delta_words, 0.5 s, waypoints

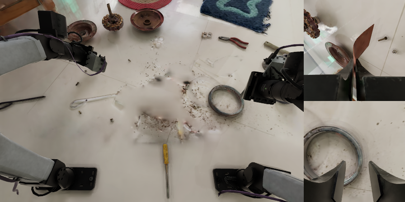R 383 481 243, 13 81 57, 98 0 -21, 41. L -284 452 437, 25 78 57, -37 62 -69, 3. Camera 551, 0 91 41, 100 0 0

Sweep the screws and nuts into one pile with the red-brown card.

R right 0 tipaway 0 close 1 L left 8 down 11 away 22 tipaway 3 tipright 1 close 3
